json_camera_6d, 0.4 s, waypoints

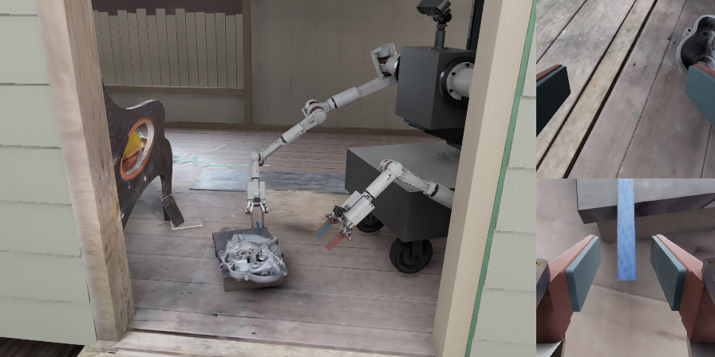R -46 200 2096, 6 95 -31, -99 3 -10, 38. L 164 197 1469, -70 71 5, -27 -33 90, 78. Base. Camera 1000, 0 -94 -34
{"right": {"position": [-0.046, 0.200, 2.096], "rotation": [0.084, -0.313, -0.946, -0.995, 0.030, -0.098], "gripper": 0.038}, "left": {"position": [0.164, 0.197, 1.469], "rotation": [-0.656, -0.623, -0.426, -0.273, -0.330, 0.904], "gripper": 0.078}, "base": [0.000, 0.000, 0.000]}

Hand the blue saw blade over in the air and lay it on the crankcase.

{"right": {"position": [-0.046, 0.200, 2.096], "rotation": [0.086, -0.308, -0.948, -0.995, 0.030, -0.100], "gripper": 0.036}, "left": {"position": [0.164, 0.196, 1.469], "rotation": [-0.658, -0.623, -0.422, -0.271, -0.327, 0.905], "gripper": 0.078}, "base": [0.000, 0.000, -0.001]}
